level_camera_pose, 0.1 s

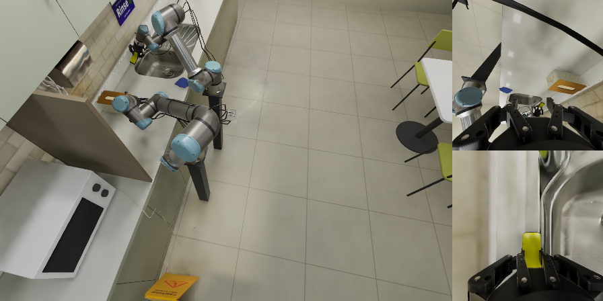R -779 1256 1621, -51 85 10, 84 53 -16, 34. L -524 1015 907, -9 71 70, -99 0 -13, 71. Camera 1293, 0 87 49, 100 0 0
R305814655449585510584553484034 L369754477491571570401500487071

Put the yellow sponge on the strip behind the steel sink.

R305815655449585511584553484000 L369754477491571570401500487070
